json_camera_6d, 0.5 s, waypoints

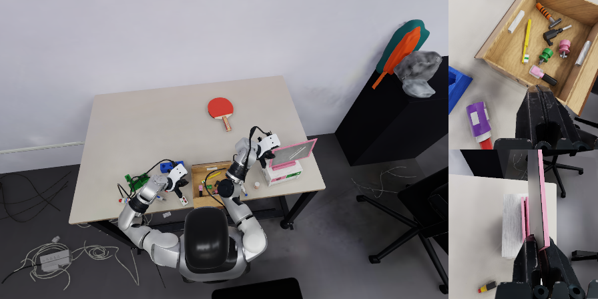R 196 26 954, 73 20 65, 25 81 -53, 3. L -161 140 1009, 54 6 84, 61 66 -43, 0. Camera 1051, -1 -54 -84
{"right": {"position": [0.196, 0.026, 0.954], "rotation": [0.634, -0.551, -0.542, 0.251, 0.810, -0.530], "gripper": 0.003}, "left": {"position": [-0.161, 0.140, 1.009], "rotation": [0.583, -0.746, -0.322, 0.610, 0.664, -0.434], "gripper": 0.000}}

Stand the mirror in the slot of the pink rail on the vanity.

{"right": {"position": [0.195, 0.029, 0.962], "rotation": [0.655, -0.550, -0.517, 0.274, 0.812, -0.516], "gripper": 0.000}, "left": {"position": [-0.161, 0.139, 1.009], "rotation": [0.584, -0.744, -0.323, 0.609, 0.665, -0.432], "gripper": 0.000}}
